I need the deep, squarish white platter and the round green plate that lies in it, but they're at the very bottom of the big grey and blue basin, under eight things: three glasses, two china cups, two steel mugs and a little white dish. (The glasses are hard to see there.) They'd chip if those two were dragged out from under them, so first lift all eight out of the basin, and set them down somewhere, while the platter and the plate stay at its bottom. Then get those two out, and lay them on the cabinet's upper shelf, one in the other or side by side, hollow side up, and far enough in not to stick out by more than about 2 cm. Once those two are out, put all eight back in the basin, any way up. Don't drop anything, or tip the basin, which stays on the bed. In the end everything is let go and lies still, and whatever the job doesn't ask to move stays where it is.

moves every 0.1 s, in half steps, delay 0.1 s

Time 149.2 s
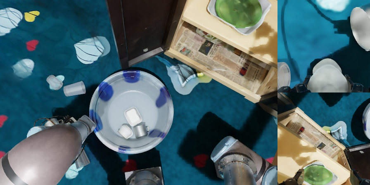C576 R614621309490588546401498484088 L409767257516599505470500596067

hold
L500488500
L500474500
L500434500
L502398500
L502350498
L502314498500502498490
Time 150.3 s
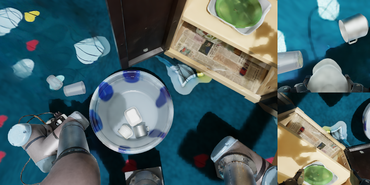C576 R614621309490588546401498484088 L410736257517598505471500596067

L636332525500510500490
L676372530500510500490
L705418535500510500490
L723452538500510500490
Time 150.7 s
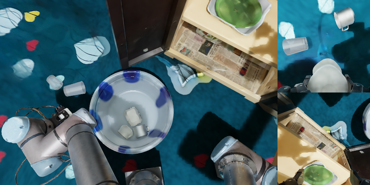C576 R614621309490588546401498484088 L424714261517599504475500597067

L733476539500508498490
L737490540500508498490
L739506540500508498490
L739518540500510500490
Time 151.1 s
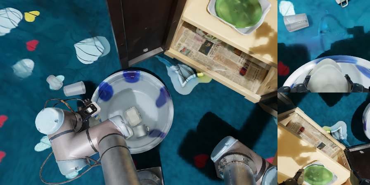C576 R614621309490588546401498484088 L451709266517599504479500598067

L733542539500510500490
L729562539500510500490
L713596536500508500490
L699622534498506500490
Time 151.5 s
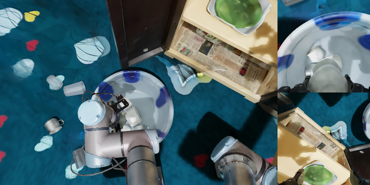C576 R614621309490588546401498484088 L480713272517599503482500598067

L678652528498506500490
L662670525
L637674519
L615672513500504500490
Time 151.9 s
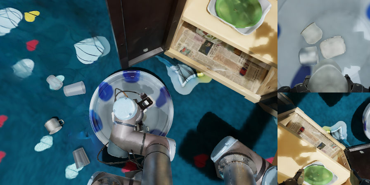C576 R614621309490588546401498484088 L502730276517599503485500599067

L582658508
L552648503
L529630499
L513618496
